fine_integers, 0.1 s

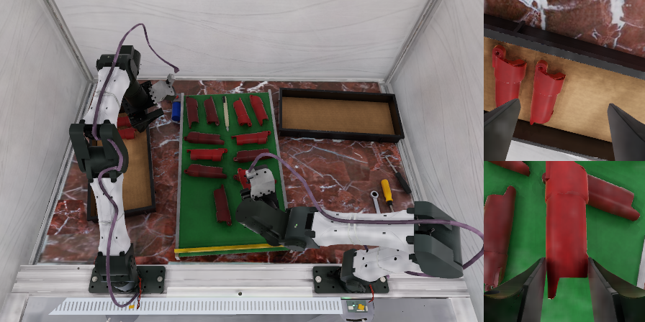R 189 -43 122, 83 24 -50, 31 -95 5, 36. L 475 320 109, 15 -13 -98, -91 -40 -8, 74. Camera -182 6 952, 51 -1 -86, 0 -100 1
18894,-4301,12246,-25871,-4472,-15120,3572,47462,32048,10896,25872,-16994,3088,7427

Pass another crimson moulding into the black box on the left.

23081,3539,13843,-24611,-5806,-14604,1618,44106,27735,14789,28895,-11527,3141,7366
